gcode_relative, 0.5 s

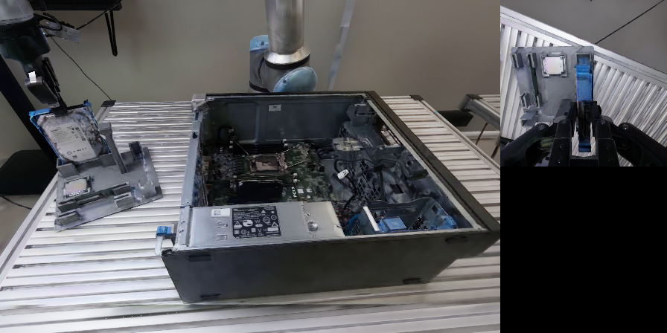R 270 -494 179, 0 0 -100, -94 -35 0, 22. Camera 788 -135 469, -72 8 -69, 9 100 2

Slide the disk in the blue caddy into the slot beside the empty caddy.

G91 G1 X0.0 Y-0.1 Z101.4 A0.0 B0.0 C0.0 S0.0
